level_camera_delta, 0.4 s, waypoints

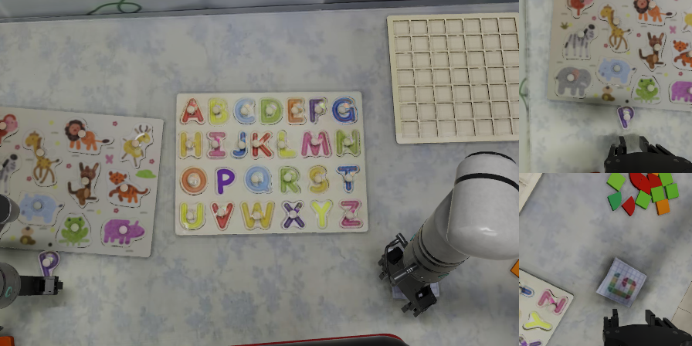R 197 808 0, -2 97 -25, 51 -20 -84, 49. L -318 823 4, -1 100 0, 100 1 2, 28. Camera 867, 0 98 20, 100 0 0

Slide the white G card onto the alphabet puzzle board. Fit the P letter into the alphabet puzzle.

R522501479496490501501 L499499500500500499501
